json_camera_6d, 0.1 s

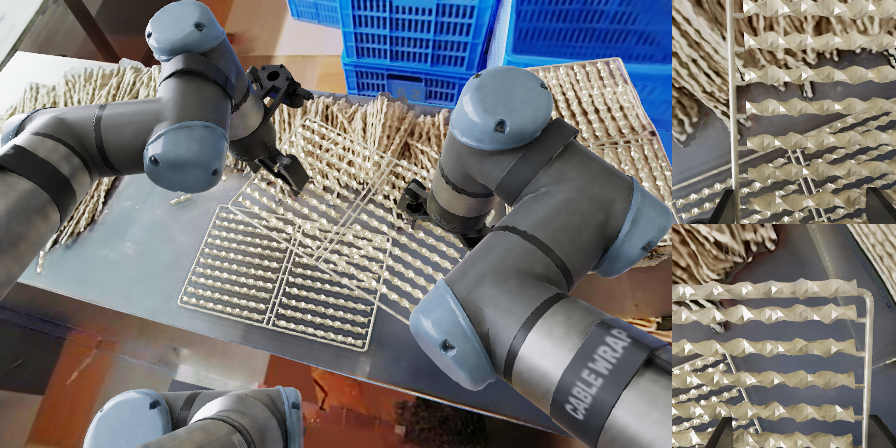R 158 25 641, 6 40 91, 81 52 -28, 88. L -96 -73 721, 21 42 88, 80 45 -40, 88. Camera 757, -11 -44 -89
{"right": {"position": [0.158, 0.025, 0.641], "rotation": [0.584, -0.756, 0.295, 0.809, 0.515, -0.282], "gripper": 0.088}, "left": {"position": [-0.096, -0.073, 0.721], "rotation": [0.569, -0.787, 0.239, 0.796, 0.454, -0.400], "gripper": 0.088}}

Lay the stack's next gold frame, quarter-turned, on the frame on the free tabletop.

{"right": {"position": [0.140, 0.024, 0.642], "rotation": [0.546, -0.779, 0.308, 0.836, 0.485, -0.256], "gripper": 0.087}, "left": {"position": [-0.112, -0.061, 0.717], "rotation": [0.538, -0.804, 0.253, 0.815, 0.421, -0.398], "gripper": 0.088}}
